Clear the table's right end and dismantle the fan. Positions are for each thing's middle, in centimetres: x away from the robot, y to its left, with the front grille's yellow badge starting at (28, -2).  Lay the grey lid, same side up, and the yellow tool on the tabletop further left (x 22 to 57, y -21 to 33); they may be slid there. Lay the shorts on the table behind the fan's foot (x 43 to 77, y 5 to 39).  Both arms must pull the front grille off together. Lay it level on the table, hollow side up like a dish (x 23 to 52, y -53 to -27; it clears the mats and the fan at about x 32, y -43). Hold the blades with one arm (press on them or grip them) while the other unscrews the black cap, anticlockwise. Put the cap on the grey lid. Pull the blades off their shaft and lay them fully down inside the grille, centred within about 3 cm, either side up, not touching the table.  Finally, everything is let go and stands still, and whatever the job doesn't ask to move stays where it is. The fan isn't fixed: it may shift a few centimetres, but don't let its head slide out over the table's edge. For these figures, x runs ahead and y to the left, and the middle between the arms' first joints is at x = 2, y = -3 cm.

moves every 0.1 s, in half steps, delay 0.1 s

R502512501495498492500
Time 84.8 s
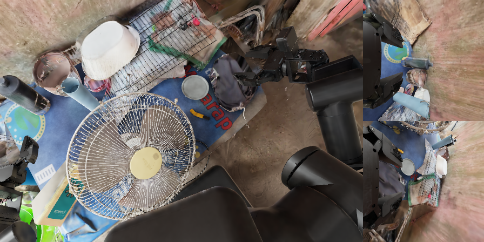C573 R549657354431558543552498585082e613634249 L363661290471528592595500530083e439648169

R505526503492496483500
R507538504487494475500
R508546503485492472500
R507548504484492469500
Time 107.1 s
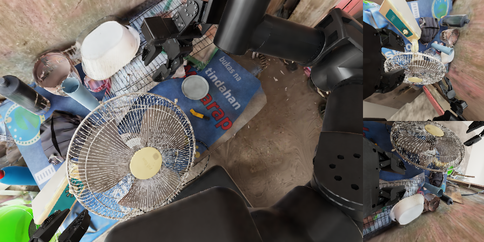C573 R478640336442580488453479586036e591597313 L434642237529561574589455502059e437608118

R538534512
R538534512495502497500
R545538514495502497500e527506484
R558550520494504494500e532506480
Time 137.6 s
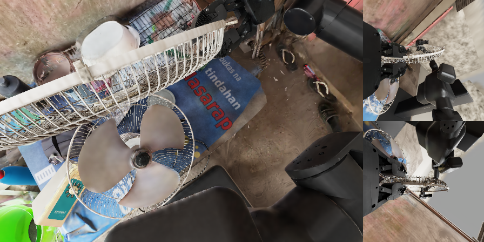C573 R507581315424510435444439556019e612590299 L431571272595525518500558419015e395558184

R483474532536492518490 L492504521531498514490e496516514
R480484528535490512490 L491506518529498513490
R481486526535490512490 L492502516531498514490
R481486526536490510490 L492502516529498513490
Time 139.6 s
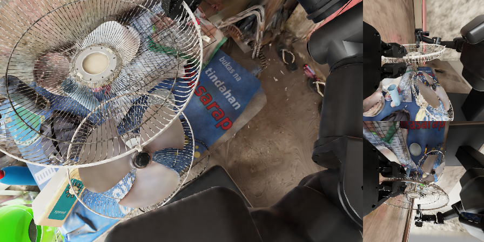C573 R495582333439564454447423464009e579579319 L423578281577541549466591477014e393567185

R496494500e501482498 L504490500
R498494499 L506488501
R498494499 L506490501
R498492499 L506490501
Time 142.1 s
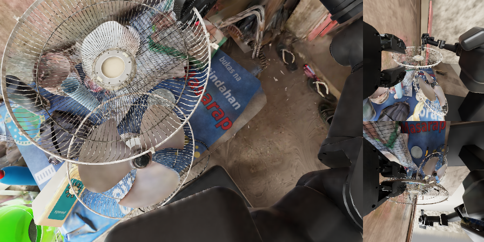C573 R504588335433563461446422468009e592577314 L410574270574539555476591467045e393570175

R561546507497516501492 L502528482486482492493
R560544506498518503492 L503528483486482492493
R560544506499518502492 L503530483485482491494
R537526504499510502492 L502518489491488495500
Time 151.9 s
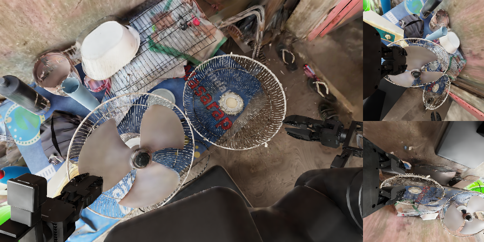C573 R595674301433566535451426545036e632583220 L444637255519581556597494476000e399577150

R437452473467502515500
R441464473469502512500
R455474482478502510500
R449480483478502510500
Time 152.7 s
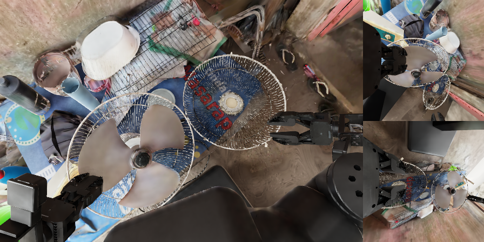C573 R571662294422561515467440572036e634566233 L444637255519581556597494476000e399577150

R438490478477502511500e501476543
R438488478477502511506e499478547
R435488479474502512506
R439488481477502511505
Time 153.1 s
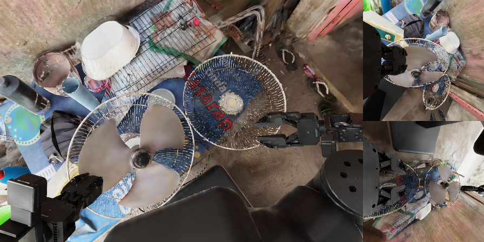C573 R558659290417556507473451583040e635562241 L444637255519581556597494476000e399577150

R439488481477502511500
R434486481474504512500
R439486481477502511500
R438488478477502511500
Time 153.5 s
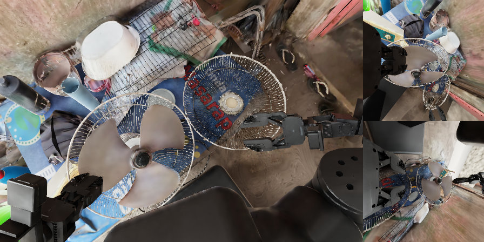C573 R546656288413549500479463590042e635563249 L444637255519581556597494476000e399577150

R433488480475504513500
R438486478477502511500e496506549
R440486479477502511505e494508551
R434486481474502512505
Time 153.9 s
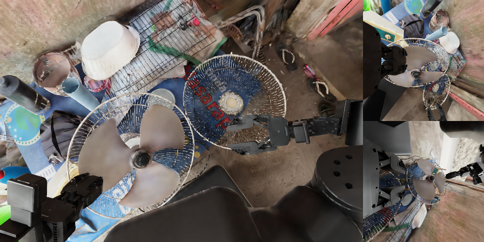C573 R534654284409541495484477596043e634565257 L444637255519581556597494476000e399577150

R438486483477502511500
R439488481480502509500
R434490481482504510500
R428486476482504510500
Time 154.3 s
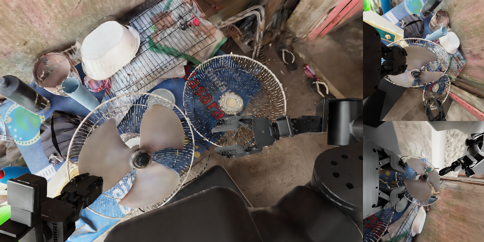C573 R522651282406534492488489599046e633568265 L444637255519581556597494476000e399577150

R454490483487502506500
R451494484496502502505
R440500484504506498505
R425492473506504499500
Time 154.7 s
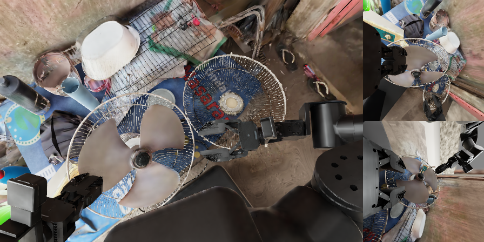C573 R510651279405532494492494599050e631573273 L444637255519581556597494476000e399577150

R449492480e486516538
R449498480513502494500e482516541
R442510480526506485500
R452496475518502490500
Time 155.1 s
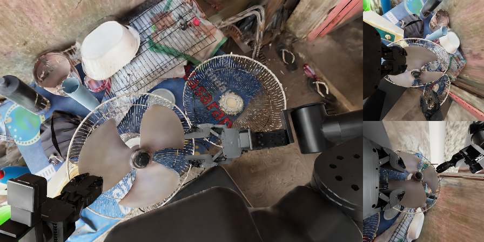C573 R499652276407538502496484599051e627579281 L444637255519581556597494476000e399577150

R455496477520500491500
R451506484527504486500
R460496480520500491500
R467494482516500493500
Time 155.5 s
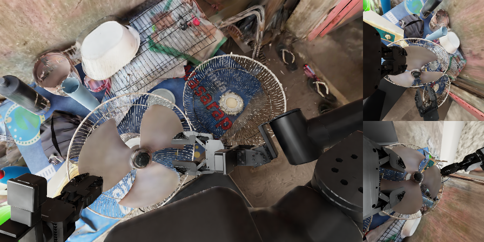C573 R491653273411544509496471596051e621586291 L444637255519581556597494476000e399577150

R469502490520504491500
R464498482519500493500
R471496487514498492500
R476496492512500496500
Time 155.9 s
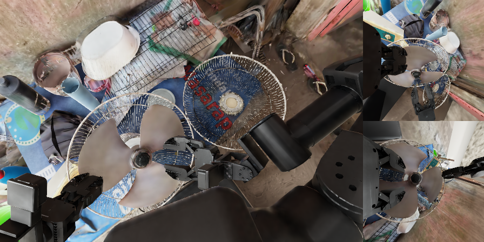C573 R485655271415549517495460591051e607595303 L444637255519581556597494476000e399577150

R480494495511500497500
R485500493508500495500
R486500496507500497500
R487498499508500498500
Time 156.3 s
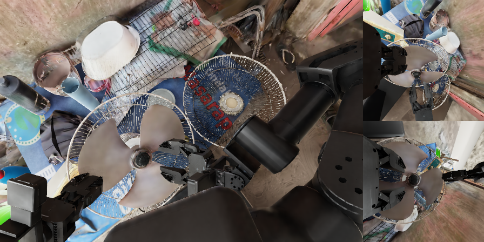C573 R482654270416550521495454589051e595600309 L444637255519581556597494476000e399577150

R488502500507500497500
R488502497507500497500
R491500499
R496500500
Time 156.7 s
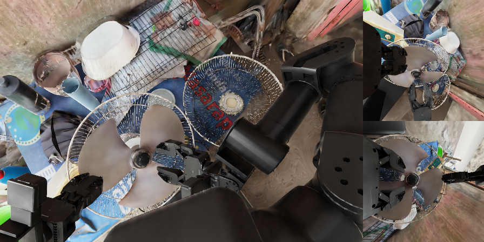C573 R480655269417551523494451587051e589603312 L444637255519581556597494476000e399577150

hold
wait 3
R496502500 L500502500
R491502499 L499502502
R488500500 L499504502
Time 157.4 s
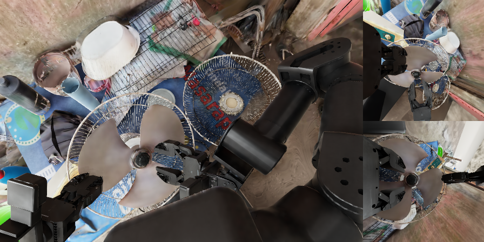C573 R479655269417551523494451587051e587603312 L444637255519581556597494476000e399577150

R493500500 L499504502
R491500499 L499504502
R488500500 L498504503
R487500502 L496504502
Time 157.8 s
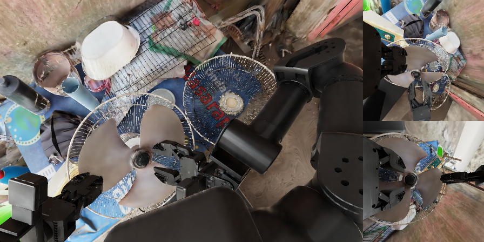C573 R477655269417551523494451587051e585604313 L444638256519581556597494476000e399577150

R490500501 L497504501
R490500501 L497504501
R488500500 L497504501
R488500500e478496510 L496504502
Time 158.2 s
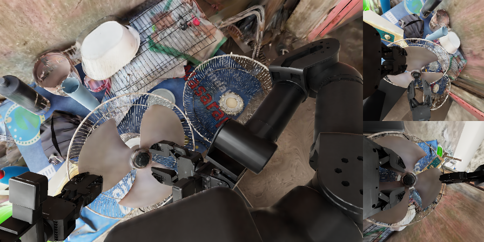C573 R476655269417551523494451587051e582605313 L444638256519581556597494476000e399578151

R490500501e480492509 L498504503
R490500501 L498504503
R490500501 L497504501
R488498500 L497504501
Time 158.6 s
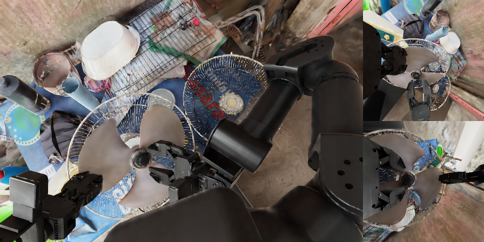C573 R474656269417551523494451587051e579604315 L443639256519581556597494476000e399578151

R490498501 L497504501
R490498501 L497504501
R488498500 L496504502
R486498500 L496504502
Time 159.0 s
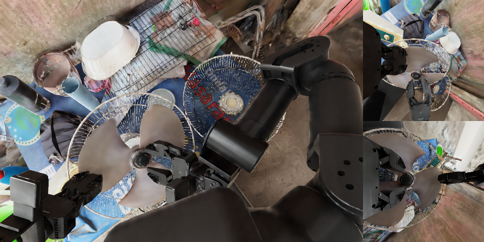C573 R472656269417551523494451587051e577605315 L443640257519581556597494476000e399578151

R490498501 L497504501
R494498501 L499504502
L496506502
L495508504
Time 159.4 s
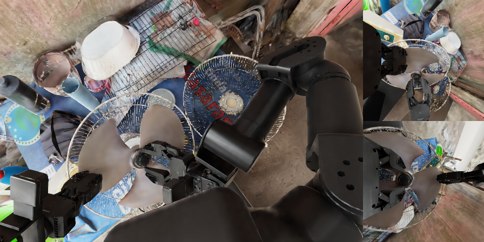C573 R471656269417551523494451587051e575605315 L442640257519581556597494476000e399578151

L495508504
L492510505
R500500500 L500500500500500500500
L500500500
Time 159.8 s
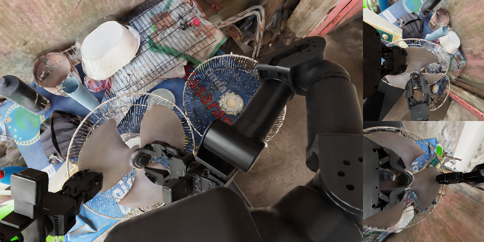C573 R471656269417551523494451587051e575605315 L443640258520580556597493475000e398578151

L498500499
hold
hold
R500500500500500500471 L497502501
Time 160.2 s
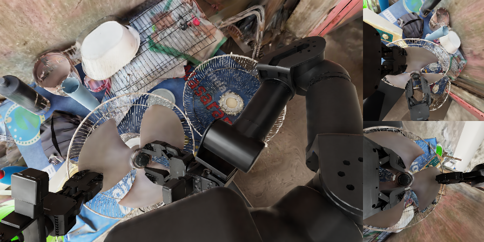C573 R471656269417551523494451587051e575605315 L443640258520580556597493475000e398578151

R498498499500500500471 L496504502
R498498499500500500477 L496504502
R498498499500500500489 L496502502
R498498499509488494489 L494502501
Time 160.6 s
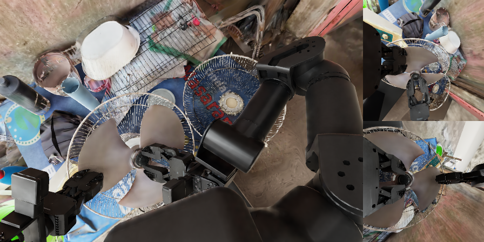C573 R471656269417551523494451587034e575604316 L443640258520580556597493475000e398578151

R498498499517474487489 L496504500
R500498500521470485490 L496504500
R500498500519470484490 L494502501
R500498500519470484490 L494502501
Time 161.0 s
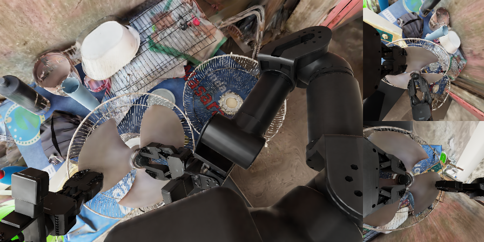C573 R471656269418556515476443578034e573599318 L443641258520580556597493475000e398578151

R499496502521468485490 L494502501
R500498500521468485490 L494502501
R500498500521470485490 L494502501
R500498500521470485490 L494502501
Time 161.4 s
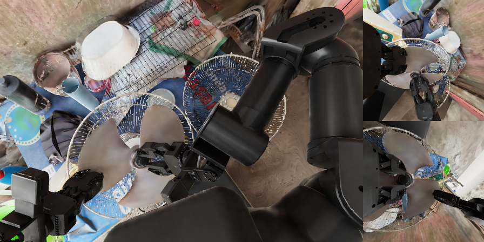C573 R471656269424565505450437559034e568587320 L443641258520580556597493475000e398578151

R500498500521470485490 L494502501
R500498500521470485490 L494502501
R500498500521470485490 L494502501
R500498500519470484490 L494502501
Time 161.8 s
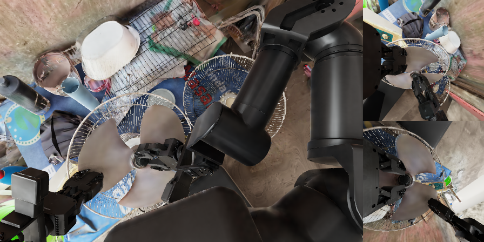C573 R471656269430572500435436540034e564577321 L443641258520580556597493475000e398578151

R500498500519470484490 L494502501
R500496500521470485490 L494502501
R500496500521468485490 L494502501
R500496500521468485490 L494502501
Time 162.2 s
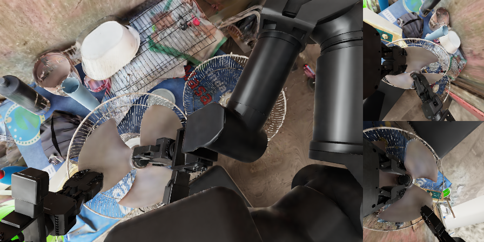C573 R471656269441580496420442512034e558561319 L443641258520580556597493475000e398578151

R500496500518470486490 L494502501
R500496500518470486490 L494502501
R501496498521470485490 L494502501
R501496498521470485490 L494502501
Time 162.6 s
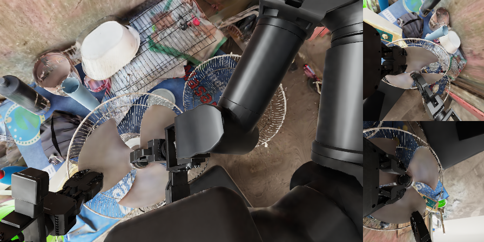C573 R471655268451587496414451486034e552549314 L443641258520580556597493475000e398578151

R501496498521470485490 L494502501
R500498500512482491490 L494502501
R499498502504494498490 L494502501
L494502501
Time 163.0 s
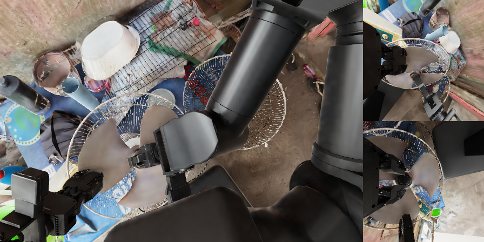C573 R471655268457590498414459471034e548542310 L443641258520580556597493475000e398578151

L494502501
L494502501
L494502501
L494502501
L494502501
R517476499497504501490 L494502501
R535452496496506500490 L494502501
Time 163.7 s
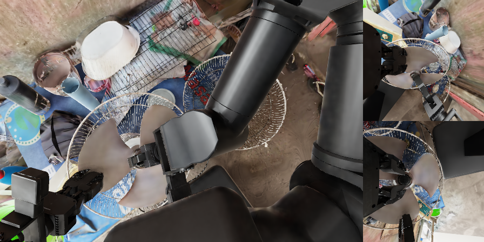C573 R473653268457590498414458472034e551541310 L443641258520580556597493475000e398578151

R527460498 L494502501
R524470517496508500490 L499496497
R532472543491518499490 L503490495
R536468555490522501490 L508484491
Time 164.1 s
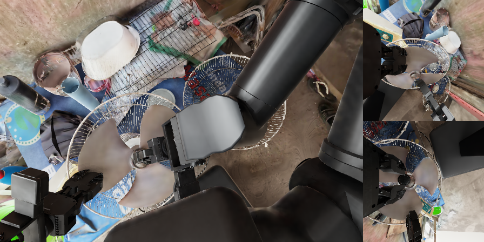C573 R478646273457590498412458480034e564539309 L443640257520581556597493476000e398578151

R526480535494514499490 L506488494
R526480537494514499490 L503484492502500501514
R533474546489518498490 L501478487500500500507
R534468559488524500490 L501472484502500501506
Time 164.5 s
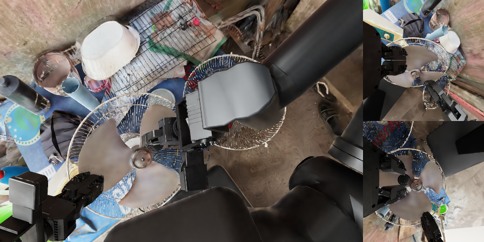C573 R485641281458591497410458493034e581542308 L444637255520581555597493475007e399577150

R520478540493516500490 L499480490
R520478540494514501490 L494480487502500501509
R532474548491518499490 L488478481500500500510
R534468559488524500490 L485472479501500498508
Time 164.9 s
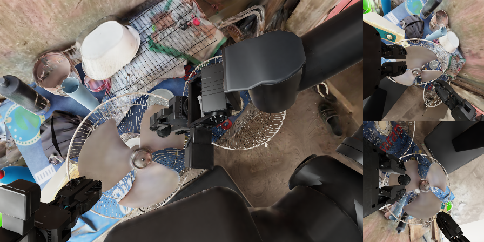C573 R490636290458591497409458507034e596548305 L444633252520581555597493475011e401578146

R520478540493516500490e549546490 L487480487
R518488544493516500490e536548494 L486478484502500501512
R525494555488522500490 L484472476502500501511
R523494559488524500490 L482470480502498501509
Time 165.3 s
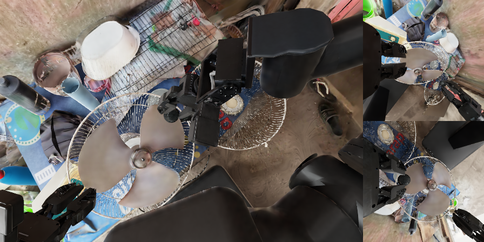C573 R495632300458591497411460522034e606557302 L441629247521581555596493475022e403578142

R518508558488524500490 L483472482502498501512
R516522562487528499490 L485472479502500501510
R516524554487526499490 L486474482502500501508
R510534549487522499490e499518506 L488480485502500501509
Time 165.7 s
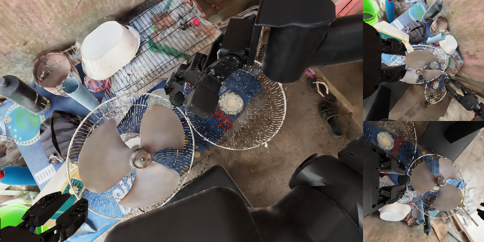C573 R498634312457590497417462540034e609563302 L438624243520581556597494475033e406580138

R506546551487524499490 L490482486501500498507
R506548551488524497490 L489484488501498498505
R504550550488526497490 L491488495
R503556552485528498490 L498494499
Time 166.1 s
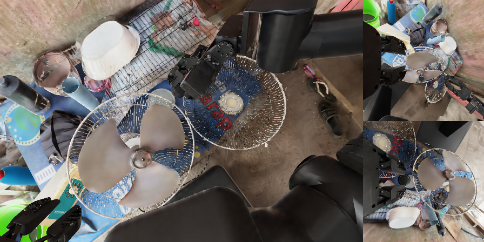C573 R499643322457590496425466556034e607564304 L437621241520580556597493475039e407580137

R505552545488524497490
R498552541488526497490
R488558538483532497490
R494542525488520497490e473510521
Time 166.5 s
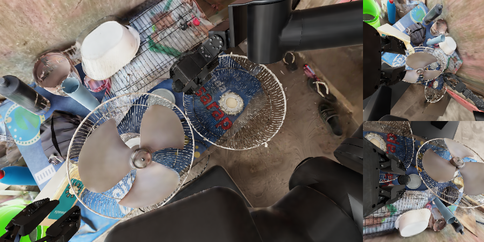C573 R498653331457590495438474574034e601563308 L436621241520580556597493475039e407580137

R491540515489520498490e474514519
R478546510484530499490
R472556506482536496490
R471556505483536497490
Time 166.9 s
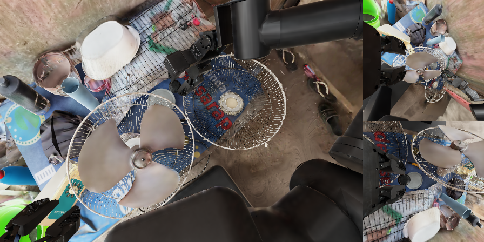C573 R495661333457590495450481585034e594564312 L436621241520580556597493476039e407580137

R470556503483534497490
R470556503482534496490
R467554503483532497490e454538521
R472550504485530498490e462540516
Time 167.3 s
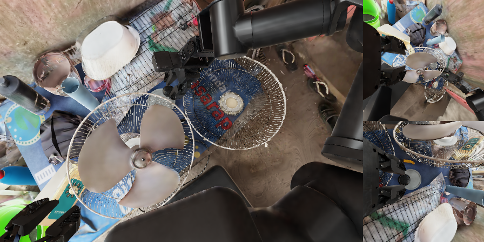C573 R488671334457590495473493596034e583567317 L436621241520580556597493476039e407580137

R480538497488522500490
R485532498494510499490
R487530494
R488526493
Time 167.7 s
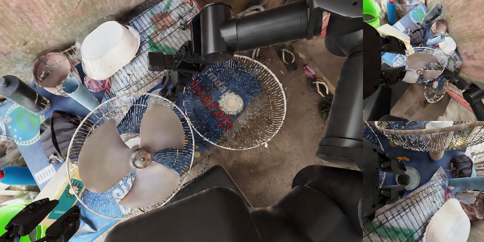C573 R484679335457590494485499599034e577572319 L436621241520580556597493476039e407580137

R491522495
R491518495497502501490
R491514495
R494512494
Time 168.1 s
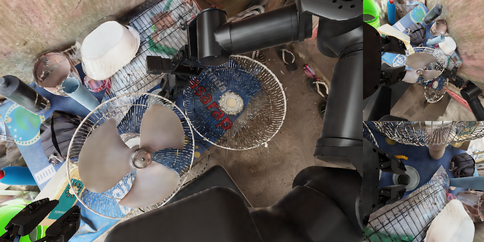C573 R483683334457590494486500599034e575574320 L436621241520580556597493476039e407580137

R494512494
R494512494
R494512494
R496506495
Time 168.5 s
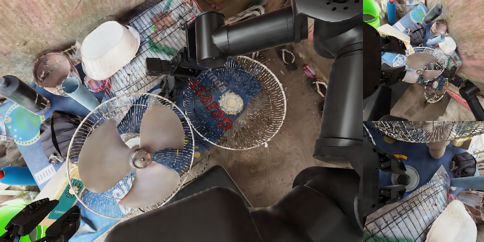C573 R482685334457590494486500599034e573575320 L436621241520580556597493476039e407580137

R496504495
R498502496
R498502496
R498500496
R499500494
R499502494
R499502497
hold
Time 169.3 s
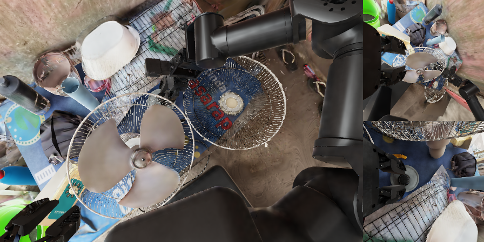C573 R481685334457590494486500599034e573576320 L436621241520580556597493476039e407580137

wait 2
R501506498
R503510499
R504514500
R506514501
R506514501
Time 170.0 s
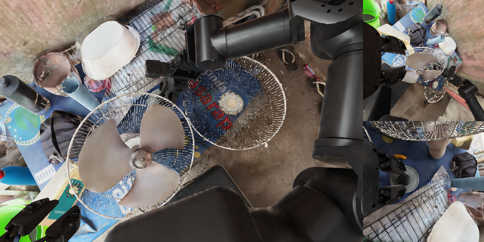C573 R482687333456590493486501599034e573576320 L436621241520580556597493476039e407580137

R506514501
R505512503
R505508503
R503504502
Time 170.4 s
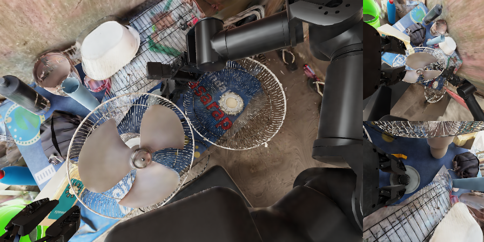C573 R482688333457590493486501599034e573577320 L436621241520580556597493476039e407580137

R503502502
R503502502
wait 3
R500500500500502500514
R500500500500502500511
R501500498500500500509
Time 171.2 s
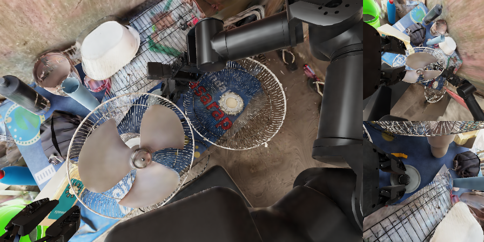C573 R482689333457590494487500599038e573577320 L436621241520580556597493476039e407580137

hold
hold
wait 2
R515474507
R529446513
